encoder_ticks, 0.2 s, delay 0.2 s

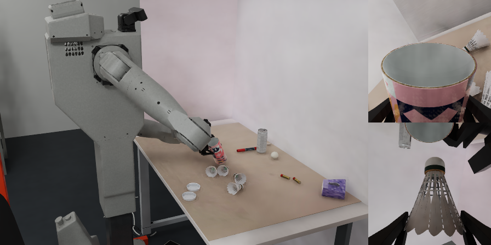R joints -46 -60 93 127 129 -2 42, 460 -60 266, 83 49 -25, -53 84 -11, 58. L joints 4 16 -24 -80 -9 -30 39, 543 -35 110, 37 -93 -5, -82 -30 -48, 68. Camera -334 -1689 941, 36 87 -34, 92 -39 0
1523,1365,3101,3494,3518,2022,2522,58,2095,2226,1773,1139,1950,1707,2487,68

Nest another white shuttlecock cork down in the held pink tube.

1547,1414,3113,3389,3572,1942,2506,56,2095,2226,1773,1139,1950,1707,2487,61
